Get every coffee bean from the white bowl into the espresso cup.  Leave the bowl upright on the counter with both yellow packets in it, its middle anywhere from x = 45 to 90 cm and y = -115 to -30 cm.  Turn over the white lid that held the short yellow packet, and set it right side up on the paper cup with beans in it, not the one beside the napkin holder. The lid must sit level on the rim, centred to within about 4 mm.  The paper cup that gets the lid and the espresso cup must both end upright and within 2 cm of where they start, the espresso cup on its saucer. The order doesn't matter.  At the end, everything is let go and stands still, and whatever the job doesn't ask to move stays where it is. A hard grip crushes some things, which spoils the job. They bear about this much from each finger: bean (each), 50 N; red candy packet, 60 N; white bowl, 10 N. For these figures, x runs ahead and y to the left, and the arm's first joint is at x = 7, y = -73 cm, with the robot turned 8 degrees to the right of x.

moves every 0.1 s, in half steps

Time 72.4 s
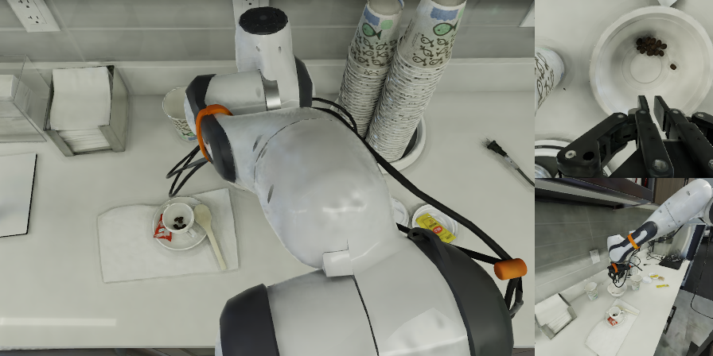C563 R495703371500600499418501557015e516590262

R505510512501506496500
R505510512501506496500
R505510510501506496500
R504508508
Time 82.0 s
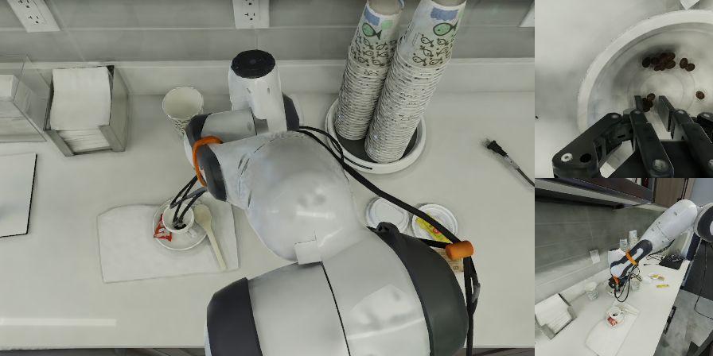C563 R493722370502600500413501549024e513599266

R506498505497360500500
R509498505497354500500
R509498505498350499500
R510500506498392499500
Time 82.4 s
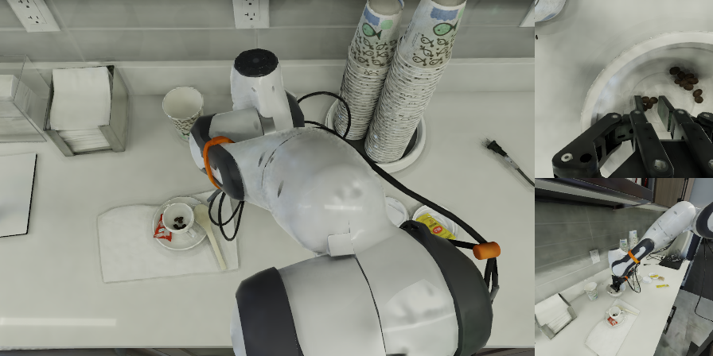C563 R492722369501600501402501480024e518599267

R509502508498436499500
R509502508500470497476
R509500508500484497476
R508502506500490497479
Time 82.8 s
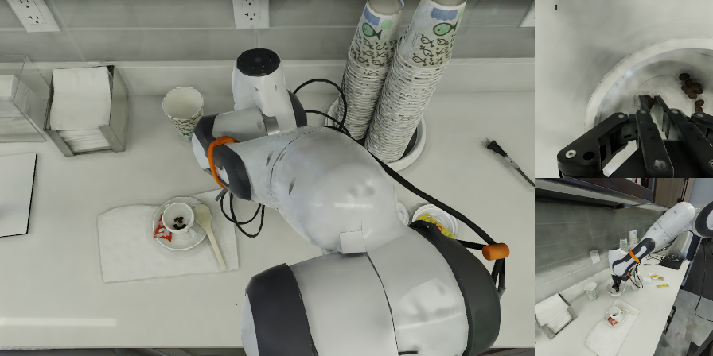C563 R493722370500600501407501463014e520599267

R506502505498494499486
R506502505498494499486
R506502505498496499486
R506502505
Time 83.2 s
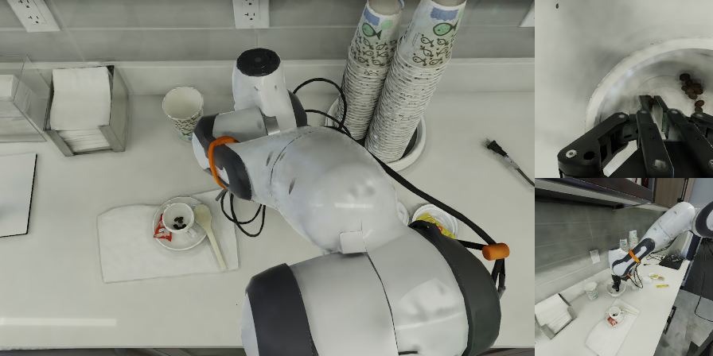C563 R493722370500600501407501462013e520599267

R506502505
R506502505
R506502505
R506502505
R506502505
R506502505
R506502505
R505502504
R505502504
R505502504
R505502504
R505500504498496499514
